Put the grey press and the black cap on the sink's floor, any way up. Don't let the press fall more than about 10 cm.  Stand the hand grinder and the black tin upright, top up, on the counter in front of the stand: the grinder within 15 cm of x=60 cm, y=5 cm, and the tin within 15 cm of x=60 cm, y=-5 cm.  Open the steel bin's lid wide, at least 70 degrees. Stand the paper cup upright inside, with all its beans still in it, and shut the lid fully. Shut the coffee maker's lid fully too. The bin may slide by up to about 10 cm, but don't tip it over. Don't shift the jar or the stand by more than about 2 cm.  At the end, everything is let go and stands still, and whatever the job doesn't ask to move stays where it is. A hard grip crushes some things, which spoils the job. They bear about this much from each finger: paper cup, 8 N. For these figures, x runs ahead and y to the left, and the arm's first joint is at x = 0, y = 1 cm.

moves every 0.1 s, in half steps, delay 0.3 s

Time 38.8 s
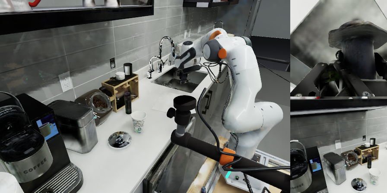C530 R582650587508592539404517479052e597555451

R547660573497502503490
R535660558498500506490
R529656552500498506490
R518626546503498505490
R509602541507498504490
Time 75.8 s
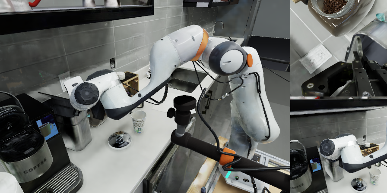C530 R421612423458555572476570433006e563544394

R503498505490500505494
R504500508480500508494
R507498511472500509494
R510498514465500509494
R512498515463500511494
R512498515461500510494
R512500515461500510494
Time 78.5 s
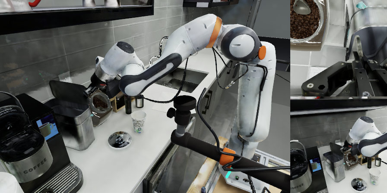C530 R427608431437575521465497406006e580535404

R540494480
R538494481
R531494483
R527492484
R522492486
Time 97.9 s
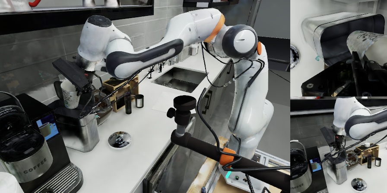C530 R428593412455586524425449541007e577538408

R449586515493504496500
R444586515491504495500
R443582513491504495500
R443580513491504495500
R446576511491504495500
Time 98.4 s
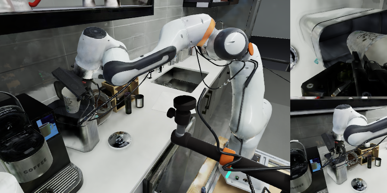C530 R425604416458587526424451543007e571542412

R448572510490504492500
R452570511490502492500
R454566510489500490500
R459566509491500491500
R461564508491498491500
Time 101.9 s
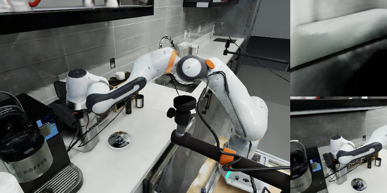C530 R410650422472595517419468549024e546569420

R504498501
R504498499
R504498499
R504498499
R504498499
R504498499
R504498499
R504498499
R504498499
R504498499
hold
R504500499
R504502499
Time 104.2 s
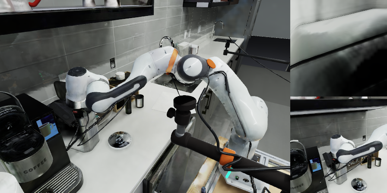C530 R410647422472595517420468550024e547567419

R527384482507496511500
R544384477510496514500
R561380476504498525476
R566374478501500536476
R573372484496502545478
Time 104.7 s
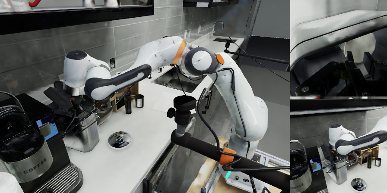C530 R411626420467592520422462549024e553558416

R578374488492504550488
R554378508491504552500
R529380527491504552500
R505412548495502540500
R490442556497500528500
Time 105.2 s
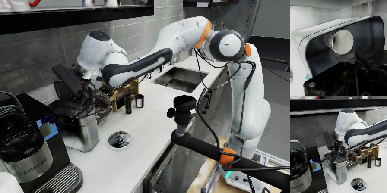C530 R419601417446582517434445551000e571541411

R481466551498496518500
R477480532498494512500
R477484526499492510500
R475488519499490508500
R473490516500490506500
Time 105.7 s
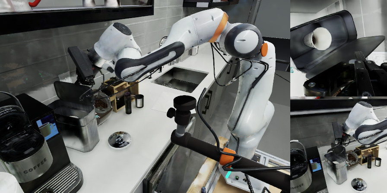C530 R422588427432571519448435556000e582535407

R473492516500490506500
R470492513500490506500
R469490511497490508500
R469488511497490508500
R467486510497490508500
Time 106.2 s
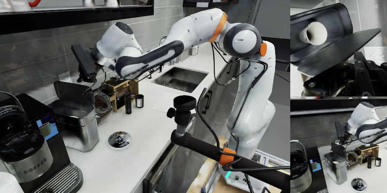C530 R423588433431570519449435556000e582535409

R468486508500490506500
R466484501500490506500
R467484497499490508500
R468484494499492508500
R468484494499492508500
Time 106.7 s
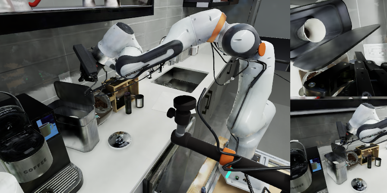C530 R423588437431570519449435556000e582535410

R468486494498492506500
R468486494498492506500
R471488492498492506500
R477492492499494504500
R485496495
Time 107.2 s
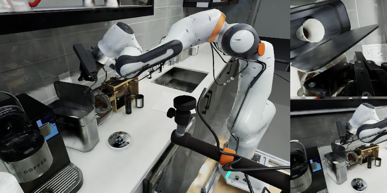C530 R422587437430570518449434556000e582536410

R494498498
hold
hold
R506500502
R506500502
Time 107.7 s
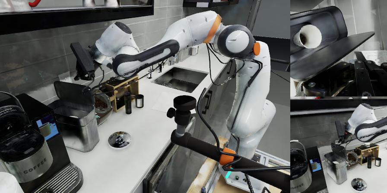C530 R418586436428568515449434555000e580537413

R505500504
R506500502
R506500502
R506500502
R506500502
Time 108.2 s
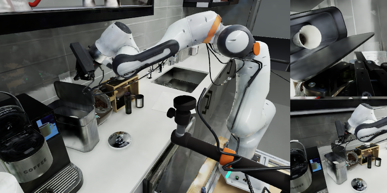C530 R418586436428568515449434555000e579537413

R506516500
R507530498
R508544496
R508552496
R503540497
R499526496
R498518493
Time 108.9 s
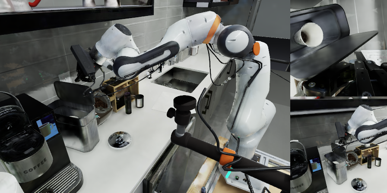C530 R419589436429569516448434554000e579537413

R498518493
R494518479
R491520465
R489526452
R487530443
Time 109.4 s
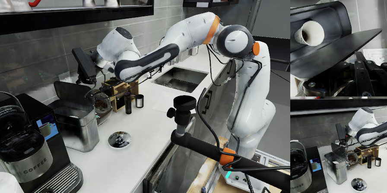C530 R419591436429568517449433554000e579537413

R485542438
R483550437
R482568441
R480582445
R483592456
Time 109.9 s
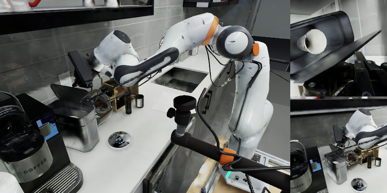C530 R417592428428567517450432554000e577538411

R482584465
R485564476
R487552483
R489542490
R492536491e480508485
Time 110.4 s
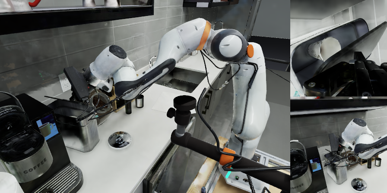C530 R415605420429569517449434554000e573540411

R494532494e483506482
R494528494
R496526492
R498524493
R497526495
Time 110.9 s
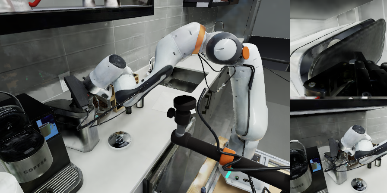C530 R414613418429568517449433553000e569542410

R497530495
R497526495e487504481
R497520495e489504482
R497514495
R497508495
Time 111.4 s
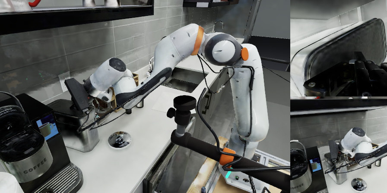C530 R414616418429568517449433554000e568543409

R501508496
R501508496
R501508496
R501508496
R501508496
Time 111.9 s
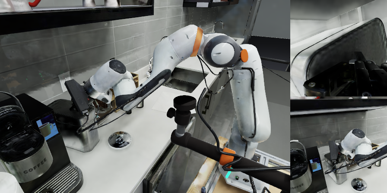C530 R413618418428568517450433555000e567543407

R501508496
R501508496
R501508496
R501508496
R501508496
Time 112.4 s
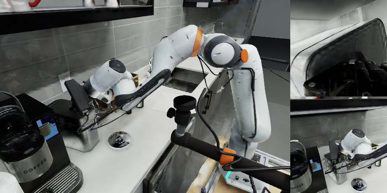C530 R413618418428568516449433555000e567543406

R523466489514492496500
R543426479529486495500
R561390457537476497500
R575358445544472502500
R584344437544466506500
R590346433544464508500
R589354430541462509500
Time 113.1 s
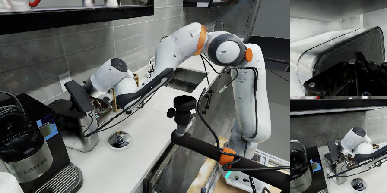C530 R415615414428568515444430545000e569541405

R585360429539460511500
R570370430538458513500
R555376430538458513500
R532388429535456514500
R511396428534454513500
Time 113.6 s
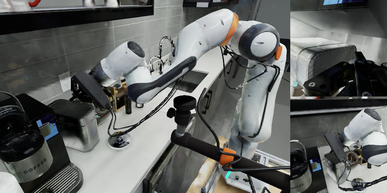C530 R427590397421560510440420510000e588532396

R489406431532452513500
R472412434532452513500
R448416434530450512500
R427418434530450512500
R407426431528448511500
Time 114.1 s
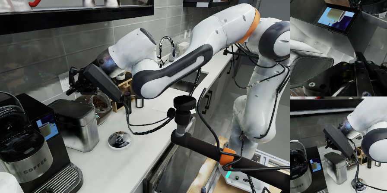C530 R431576382417555497447418478000e596529392

R394432431527446509500
R386434430527446509500
R382432429525446508500
R406438447518460508500
R432446469510474508500
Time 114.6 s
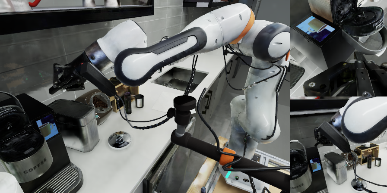C530 R422568370418553480462422450000e589531392

R458452488504486506500
R475456498501492504500
R485454499
R492456499
R494460500
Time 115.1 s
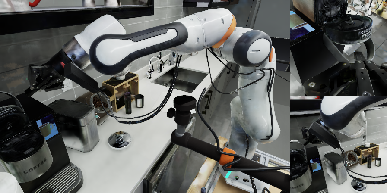C530 R411566363421554470474427437000e576536392

R493472502
R496486501
R496498501
R498504499
R500504500
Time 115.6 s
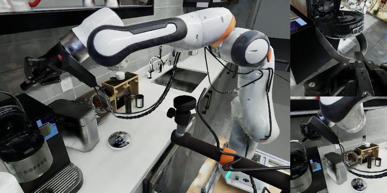C530 R409560363421553468476426437000e575537392

hold
hold
hold
hold
R481512494
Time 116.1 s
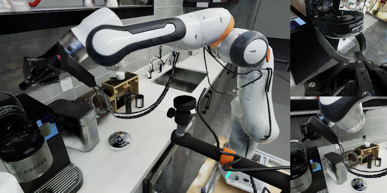C530 R409560362421553468476426437000e575537392

R459526484
R438540477
R422548470
R411548468
R408544467
R428526476499506504500
R450512485499506504500
R484504480503502505500
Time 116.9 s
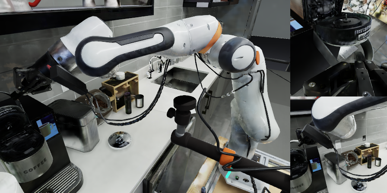C530 R400568359423554467477427436000e566542392

R511502472508500507500
R532508462512496508500
R547516454516494509500
R563530456523492508500
R577540454527490507500
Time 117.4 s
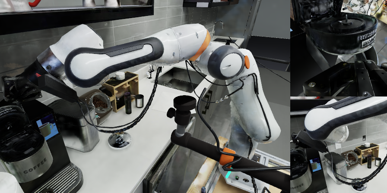C530 R394572355423554467478427435000e559547391

R585554453534486505500
R586562457536486506500
R573552472530488504500
R566552480528490503500
R556548489527490503500
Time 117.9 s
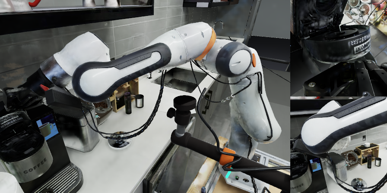C530 R400576347421553468487435425000e563544389

R551544492524492504500
R546540494522492503500
R540532499518496504500
R535528501514496503500
R533526503512498502500
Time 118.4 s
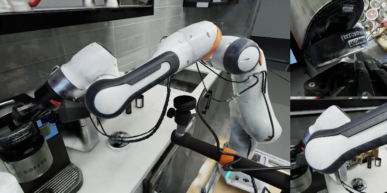C530 R407583342423556470494447415000e567542388

R530526504510498501500
R528526503510498501500
R529528501510498501500
R528528503508498501500
R528528503506500500500
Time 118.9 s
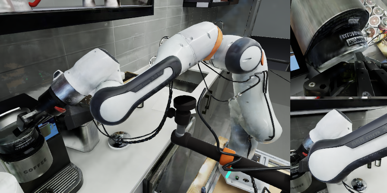C530 R409587341423557471497452412000e568541388

R527526503507500498500
R526524504505500497500
R526524504
R526524504
R524522504
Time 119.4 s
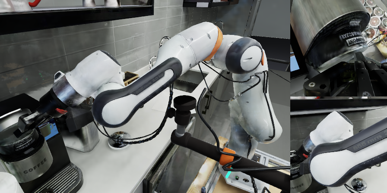C530 R409587341422556472498453412000e568541388

R517518506
R513516504
R508516503
R504516499
R501516498
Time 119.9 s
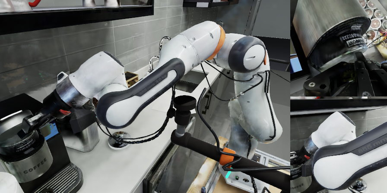C530 R412588341422556473499455411000e570540387

R501516498
R501516498
R501516498
R501516498
R499516497
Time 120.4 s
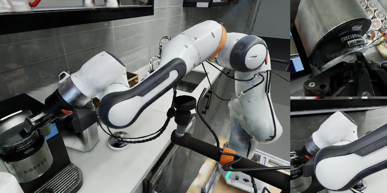C530 R413588341422556473499455411000e571539388

R499516497
R499516497
R512502502
R527488507
R555486518501500490500
R580484527503500486500
R599476537505498478540
R608456544506494477540
R609436551509488473540
R608424555510484470540
R575430534507486479540
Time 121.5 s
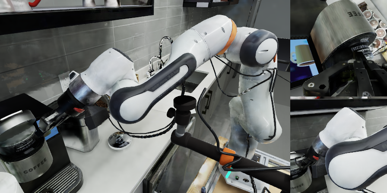C530 R423591346427564475494459409007e579535389

R540440511503488492540
R511456491498490499540
R496468482497492503540
R487468481496492505534
R485464482496494505526
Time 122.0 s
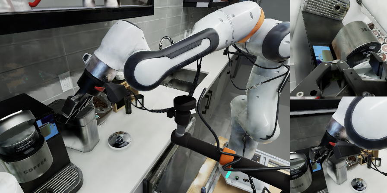C530 R439586356440577478491466406045e594530390

R482462484496494505517
R485468487496496505509
R488478492
R491492497
R494502500
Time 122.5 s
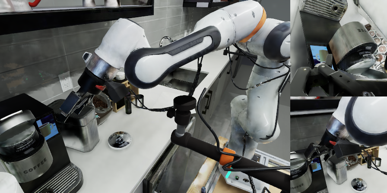C530 R440584355440576475494465406087e595530390

R494506500
R494508498
R496506499
hold
hold
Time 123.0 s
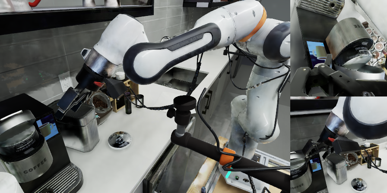C530 R439581354439575474495464407088e595530390

hold
hold
hold
hold
hold
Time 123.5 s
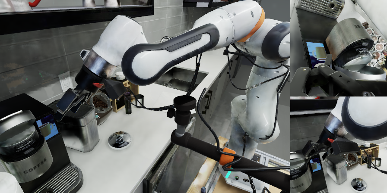C530 R439582354440575474495464407088e594530390

hold
hold
hold
hold
hold
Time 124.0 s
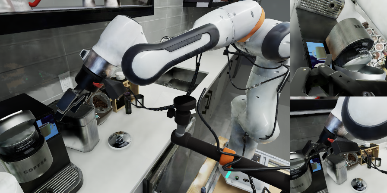C530 R439582354440575474495464407088e594530390

hold
hold
hold
hold
hold
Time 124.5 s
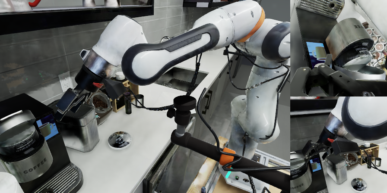C530 R439582354440575474495464407088e594530390

done
